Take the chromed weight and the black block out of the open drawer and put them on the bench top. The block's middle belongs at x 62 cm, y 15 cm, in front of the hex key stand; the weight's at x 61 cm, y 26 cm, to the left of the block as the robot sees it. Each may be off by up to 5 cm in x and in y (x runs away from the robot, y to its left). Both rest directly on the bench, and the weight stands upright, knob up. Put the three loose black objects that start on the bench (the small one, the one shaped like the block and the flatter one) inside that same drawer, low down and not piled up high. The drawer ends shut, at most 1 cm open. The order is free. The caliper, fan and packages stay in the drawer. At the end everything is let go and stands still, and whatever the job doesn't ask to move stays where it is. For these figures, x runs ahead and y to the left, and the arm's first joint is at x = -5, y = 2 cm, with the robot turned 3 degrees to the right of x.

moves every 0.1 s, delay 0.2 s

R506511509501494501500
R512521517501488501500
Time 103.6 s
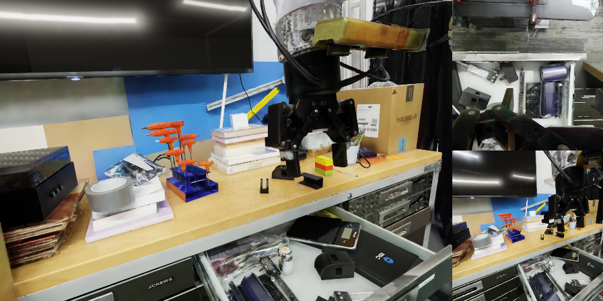C514 R530529324504599484409497459084e598434242

R516527522501486501500
R519532528501484501481
R520535531502482502481
R519532530502483502483
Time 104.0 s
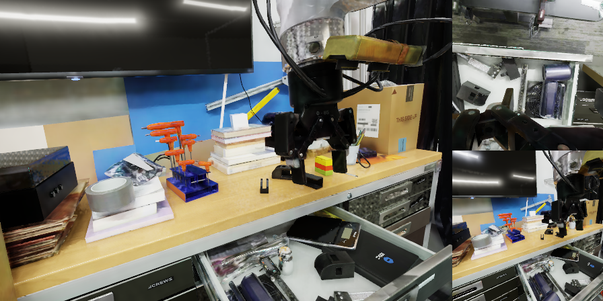C514 R533534327504599485414496449081e598434244

R520533530502482502492
R521533531502481501500
R520530529502483501500
R520532530502482501500
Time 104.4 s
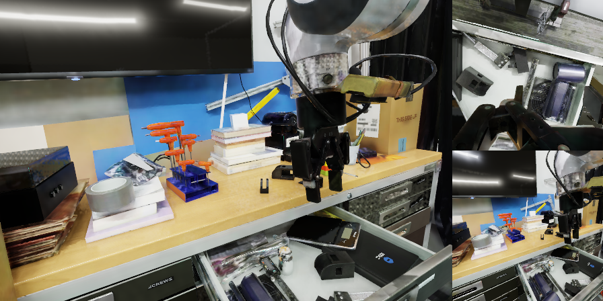C514 R538544335504599488424495435064e596433250

R521534532502481502500
R520531530502483501500
R521533531502482501500
R521534532503481501500
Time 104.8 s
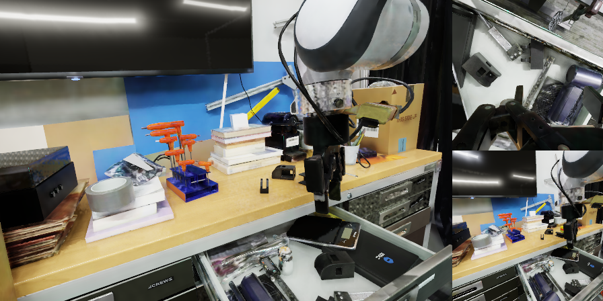C514 R544554343504599490438495422064e594433257

R519532530503482501500
R521533530502482501500
R521534531502481501500
R520531530502483501500
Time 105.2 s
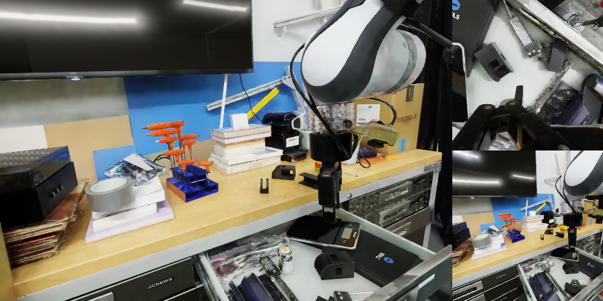C514 R549562350504600493451495413064e591433264

R520533531502482501500
R521535532503481502500
R519532531503482501500
R517536529502482501500
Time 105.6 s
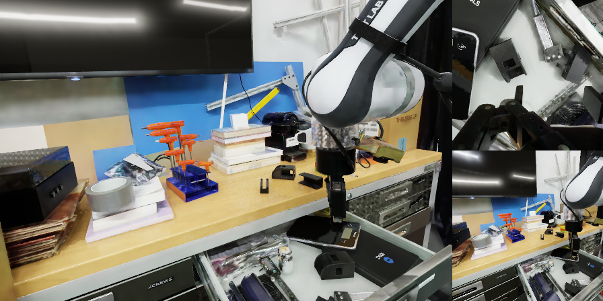C514 R555573357502600495469496405064e588435274

R514536527502482501500
R511535525502483501500
R507525520501488501500
R504523517501490501500
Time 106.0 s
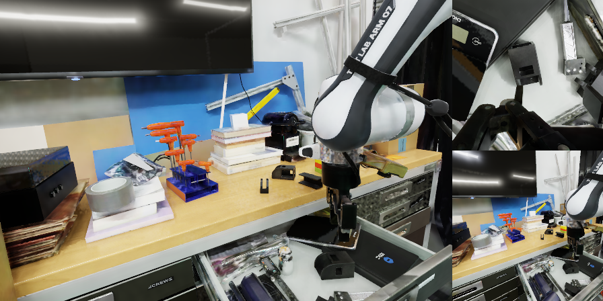C514 R559582362502600497485498401064e585437282

R502519515501491502500
R501518513502492502500
R501517512501493502500
R501515511501494502500
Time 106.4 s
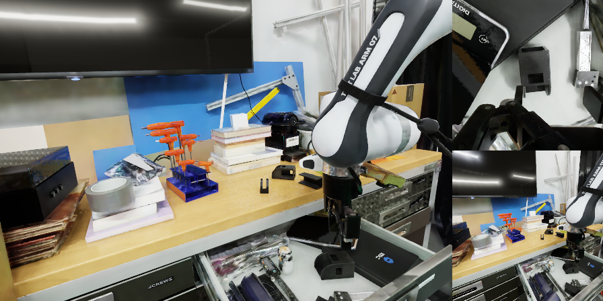C514 R560588364502600498494498400064e583439288

R500513510501495502500
R500512510501495502500
R499512510501495502500
R499512510501495502500
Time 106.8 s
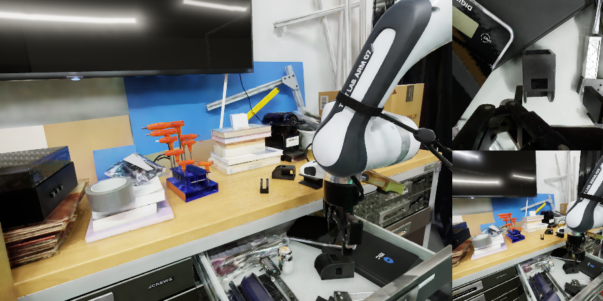C514 R561591364502600499499499400064e582441291

R498509509501497502500
R498506509
R498503509
R498501509
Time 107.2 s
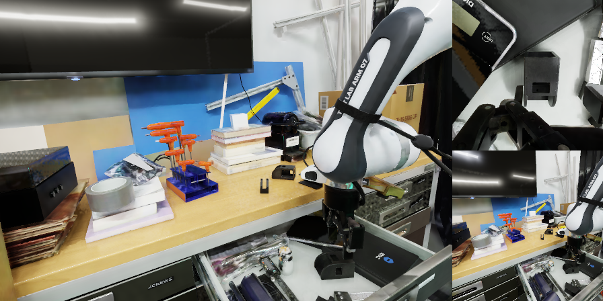C514 R561594365501600499503499400064e582442293

R498501508
R498501508
R499502507
R499502505
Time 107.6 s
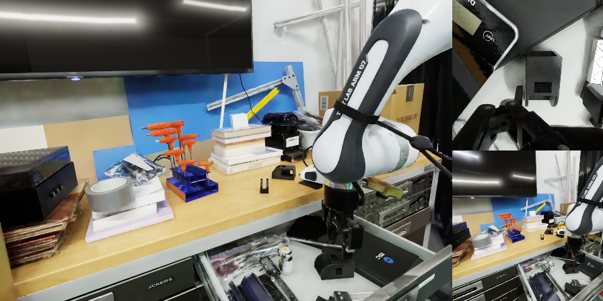C514 R561594366501600499503499400064e582442294

R500502502
R499501500
hold
hold
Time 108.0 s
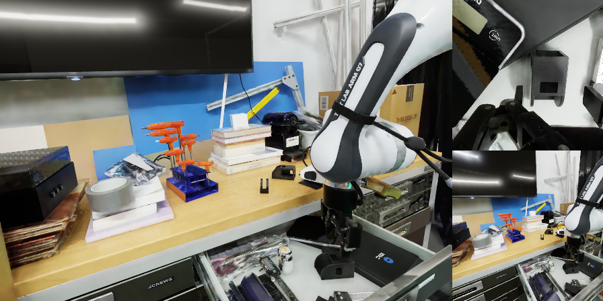C514 R561595367500600499503499400064e582443295

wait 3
R500506500
R500514501
R499521501500501500500
R499525501
R499522501
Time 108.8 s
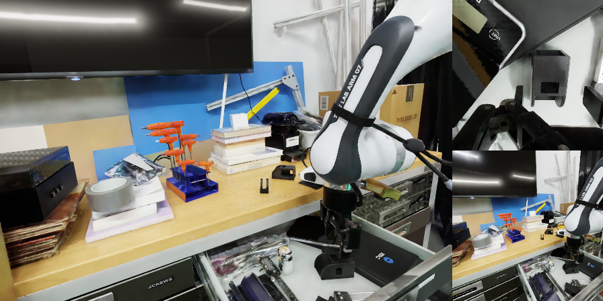C514 R561597367500600500503500400064e581444296

R499519502
R499515503
R500513503
R500512502
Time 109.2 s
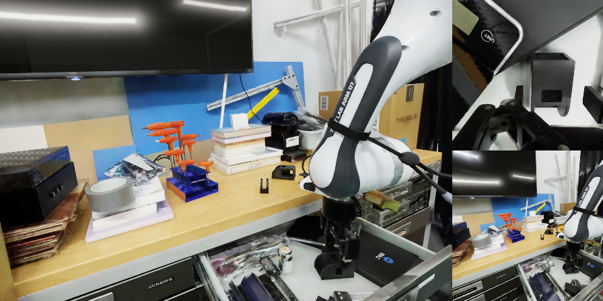C514 R560602367500600500502500400064e580446300

R500512502
R500509502
R500507502
R500506502
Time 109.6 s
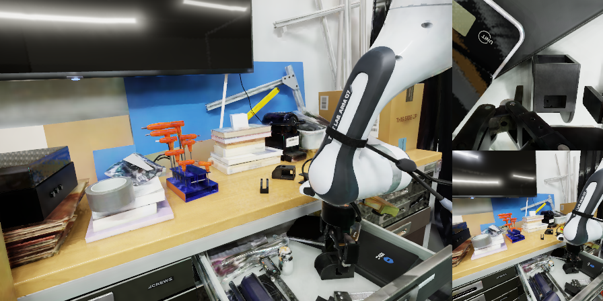C514 R560605367500600500502500400064e579448303

R500505501
R500504501
R500503501
R500503501
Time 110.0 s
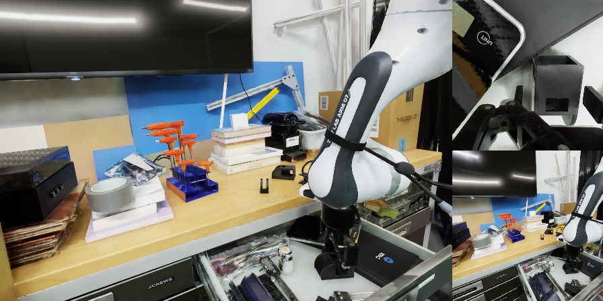C514 R560606367500600500502500400064e578449304

R500502501500501500460
R500502501500501500460
R500501501500501500460
R500501500500500500460
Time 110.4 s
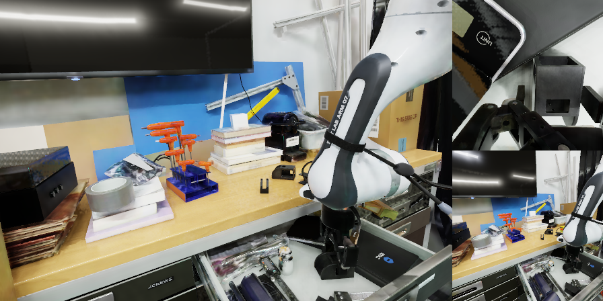C514 R560607367500600500502500400052e578449304

R500500500500500500460
R500500500500500500460
R500500499500500500460
hold
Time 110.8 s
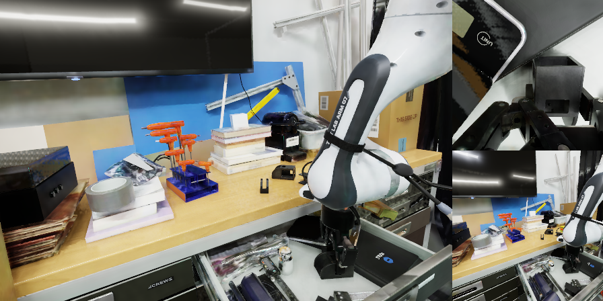C514 R560607368500600500502500400045e578449304

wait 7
R501486498
R501471497
R501457496
R501445494
R495436495499506499490
R489432495499512499490
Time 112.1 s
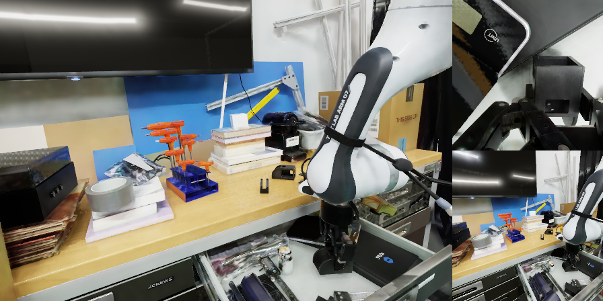C514 R559601369499600500502500400045e580446300

R480431498499519498490
R472433501499522498490
R468434506499524498490
R467436508499525498490
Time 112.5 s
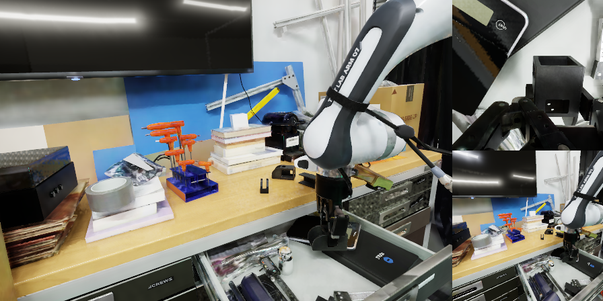C514 R553582371498600500484500401045e583440289

R466442511499526498490
R465447512499526497490
R463459513498525497490
R461470515498524497490
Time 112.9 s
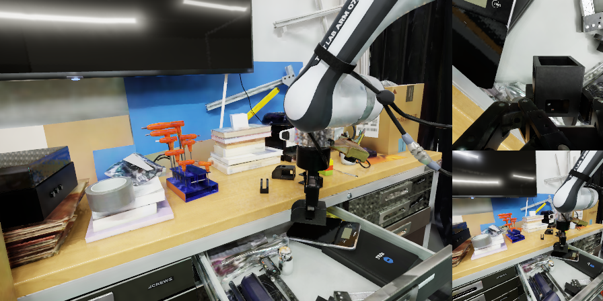C514 R541566375497600501459500409045e583438284

R468481513498519497490
R467492515498518497490
R465499517498518496490
R465502517498518496490
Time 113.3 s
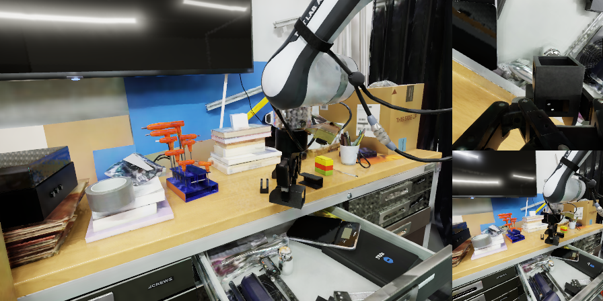C514 R531560378496600501444499417045e581438285

R461502519498518496490
R459502521498518496490
R462501520498517496490
R461500521499518496490
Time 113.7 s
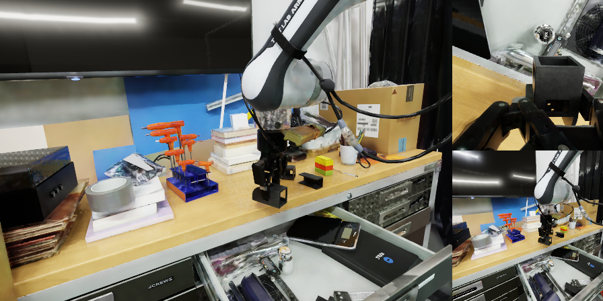C514 R520562383496600501430498429045e576442290

R462500521499518496490
R464500520499517496490
R474499516499512495490
R479498514499511495490
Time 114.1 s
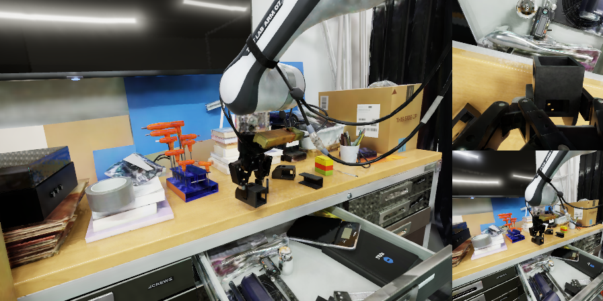C514 R507563388496600501419497442045e570447296

R483497513499510495490
R485496512499509495490
R486496511500508495490
R489496509500507495490
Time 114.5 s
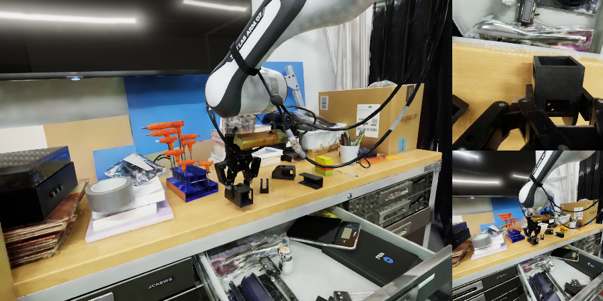C514 R501564391496600500414496450045e566451300

R491496507500506495490
R493496507500505495490
R494495507500505495490
R494495506500505495490
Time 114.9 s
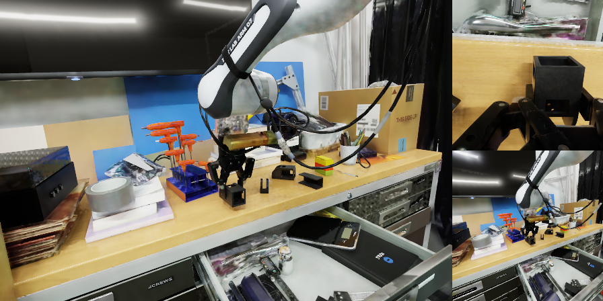C514 R496564393496600500411496455045e563453303

R496495505500505495490
R498494504500503495490
R500494503500502495490
R502494502500502495490
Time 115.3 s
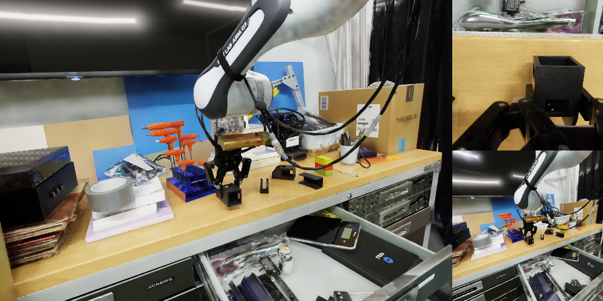C514 R494565394496600499410496457045e562455304

R503494502501502495490
R503494501501502495490
R504493501501501495490
R503494501500501496490
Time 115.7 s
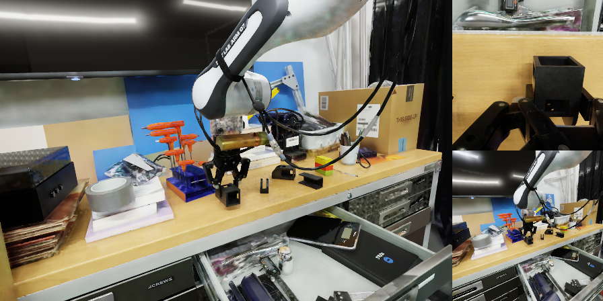C514 R494565394496600499409497458045e562455304

R502496501
R502498501
hold
hold
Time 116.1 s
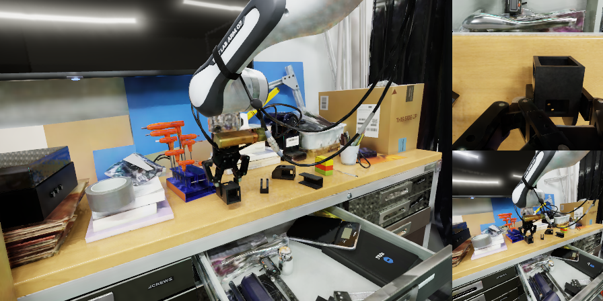C514 R495563395500600500409500459045e561455303

hold
hold
hold
hold
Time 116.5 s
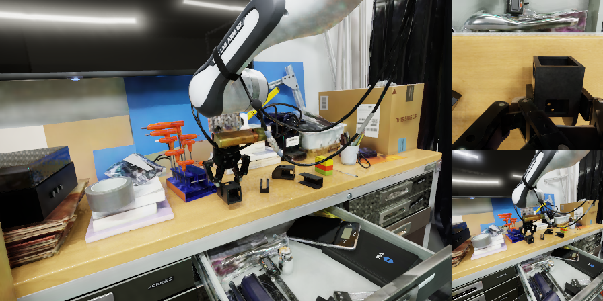C514 R495563395500600499409500459045e561455304

hold
R499503500
R499506500
R499510500
R499513500
R499515500
R498515501
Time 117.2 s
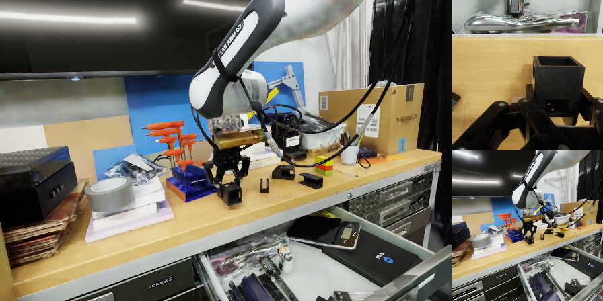C514 R495565394501600499409500459045e560456304

R498512502
R498509502
R498506502
R498504502
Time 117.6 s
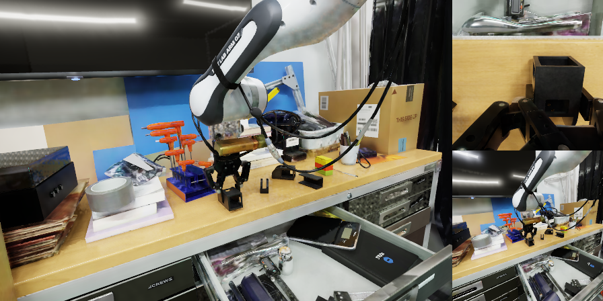C514 R495569394501600498409500459045e560457305

R498503502502500502522
R498502502502500502522
R498502501502500502522
R499502501502500502515
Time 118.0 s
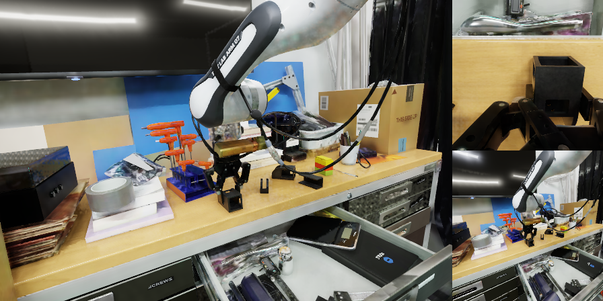C514 R495569395501600498409500459056e559457305

R499502500502500501507
R500503499
R501503498
R501501498
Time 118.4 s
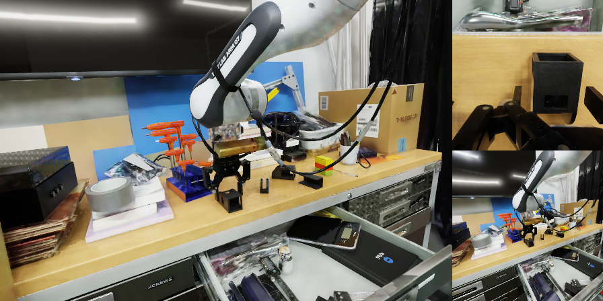C514 R495569395500600500409500459067e559458305

R501500498
R500498498
R500498498
R500498498
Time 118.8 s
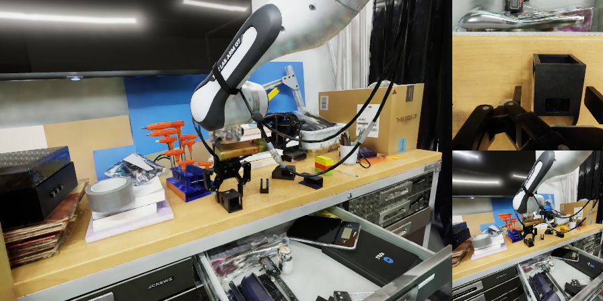C514 R495570395500600500409500459067e559457305

R500482498
R501466498
R513462491
R526463482
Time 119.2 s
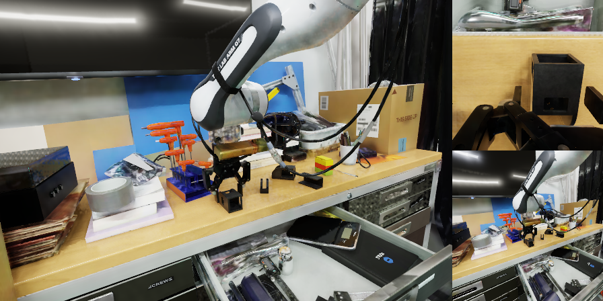C514 R494568395500600501409500459067e560456304

R528474480
R538488475
R543498472
R546504471
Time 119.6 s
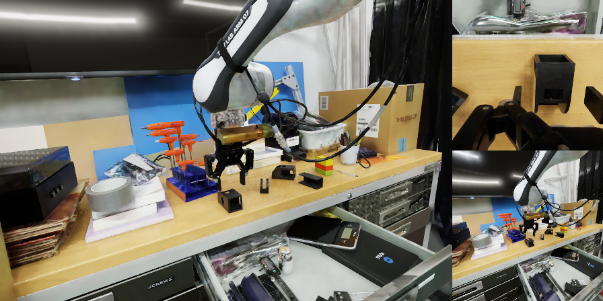C514 R499559392499600502408500460067e564451299

R547507471
R547507471
R546507472
R542514474
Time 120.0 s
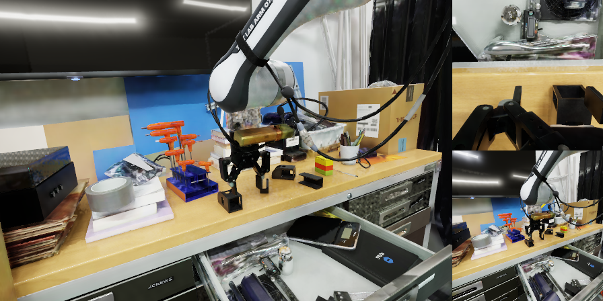C514 R510562384501600500408501461067e570445294

R539521476
R535526479
R529533483
R524537487
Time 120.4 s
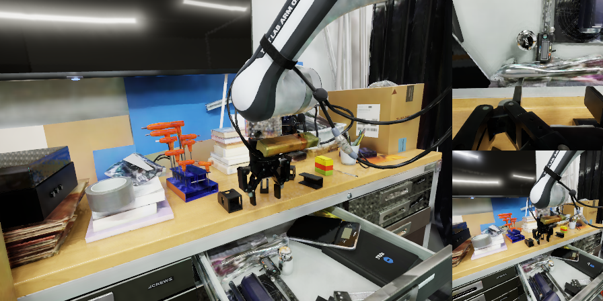C514 R521568377501600500408501461067e574442290

R520536491
R514528496
R510526501
R507524504
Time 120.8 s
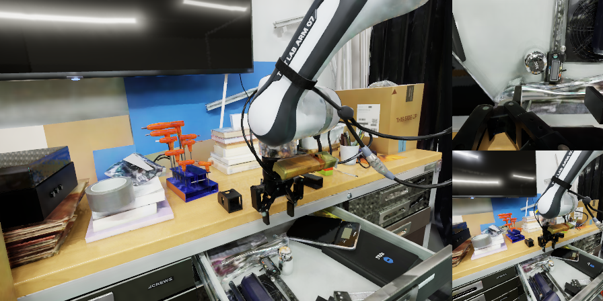C514 R527578371501600500408501460067e574442290

R506524506
R506522506
R506520506
R505517506
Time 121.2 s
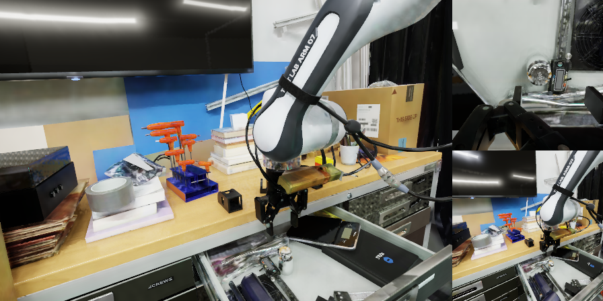C514 R528584371501600501408501460067e573443292

R505515506
R504514506
R504514506
R504513506
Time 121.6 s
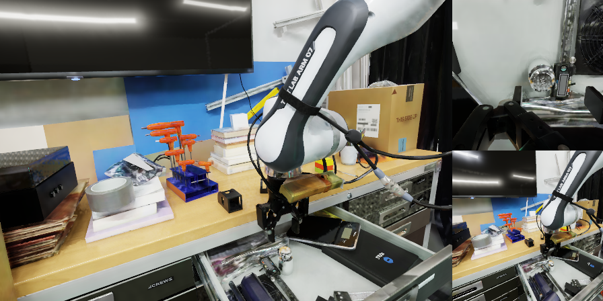C514 R528587370501600501408501460067e572444294

R504510507
R504508507
R503505507
R503504507
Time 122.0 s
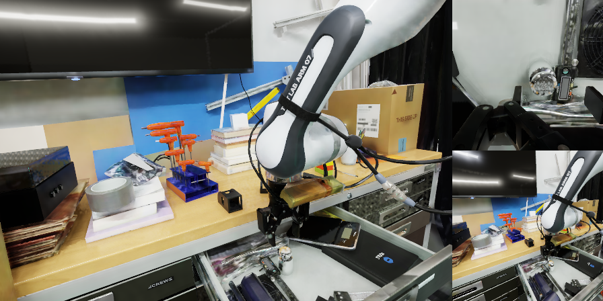C514 R529589370501600501408501460067e571445295

R503504507
R503504507
R502504506
R500503505
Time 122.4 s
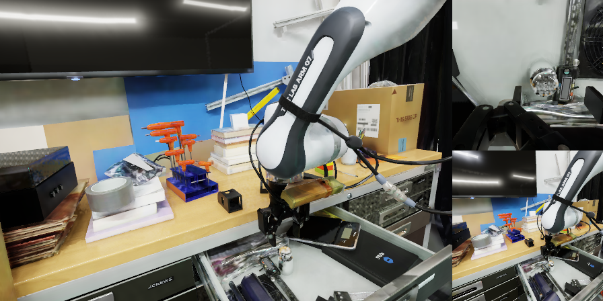C514 R529590371501600501409501459067e571445295

R498502504
R496501503
R497500502
R498500500
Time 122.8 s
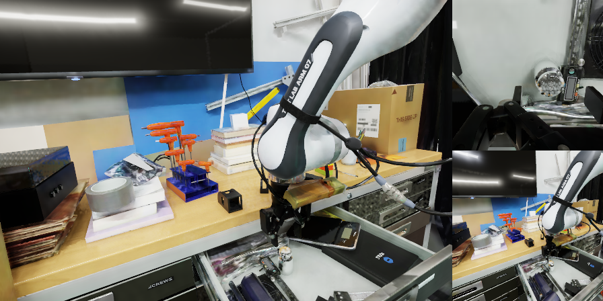C514 R530591372500600501409500459067e571446296

R499499499
R499499498
R499499498
R499499498
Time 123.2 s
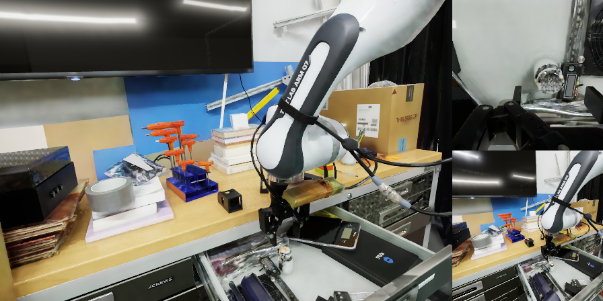C514 R529591372500600500409500459067e571447297

R499499498
R500499498
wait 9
R500506499
R500513499
R499521499
R499527500
R498530501
R497530503
R497525505
R497521506
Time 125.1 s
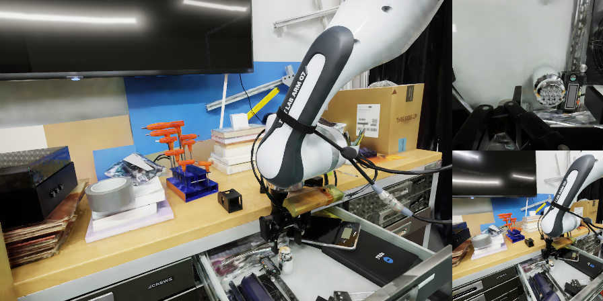C514 R530597370501600498409500459067e569449300

R496518507
R496516507
R496516507
R496516507
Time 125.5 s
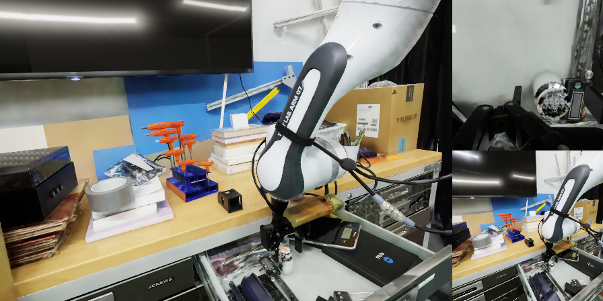C514 R530602370501600498409500459067e567451302

R496513507
R496512507
R496511507
R497510507
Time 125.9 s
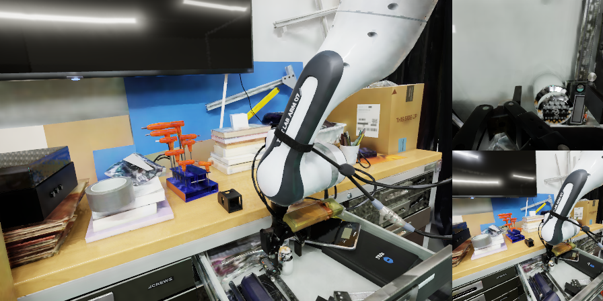C514 R530604370501600498409501459067e567452304

R497509507
R497508506
R497507506
R497507506502500502460
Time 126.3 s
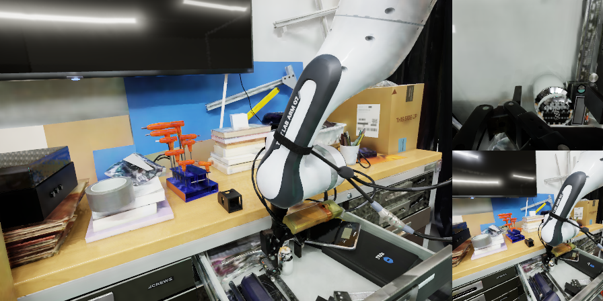C514 R530605370501600498409501459067e566453304

R498506505501500501460
R499505504500499501460
R500502503500499501460
R500500502500499501460
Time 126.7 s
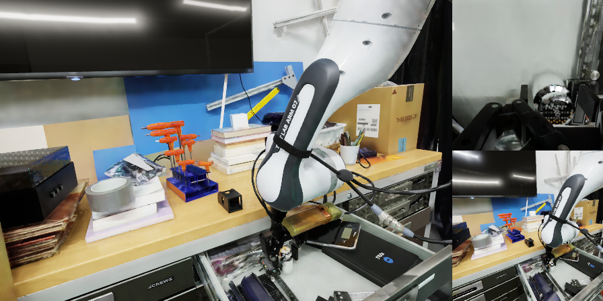C514 R529606371500600500409500459046e566454305

R500499500500499500461
R500499500500499500461
R500499499500500500461
hold
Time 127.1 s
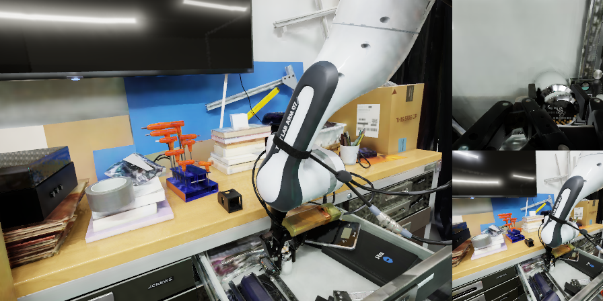C514 R529607372500600500409500459039e566454306

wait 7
R501485498
R501470497
R501456496
R501442494
R495429494
R489421493
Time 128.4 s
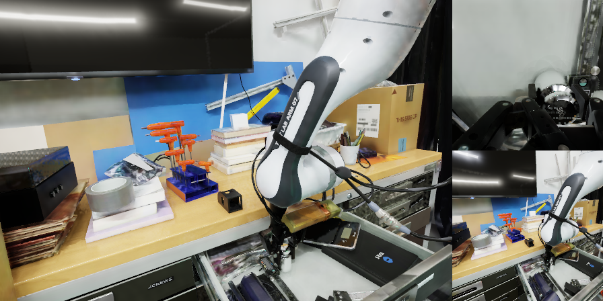C514 R529602373499600500409499459039e568452303

R482417494
R476416496
R470419499
R466422503
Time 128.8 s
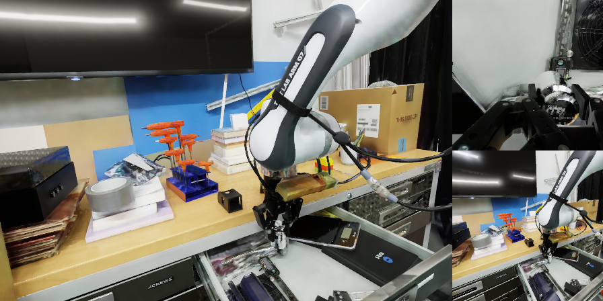C514 R523582373498600499409498458039e572445294

R463440506
R460457508
R460471510500501497490
R458484511500501497490
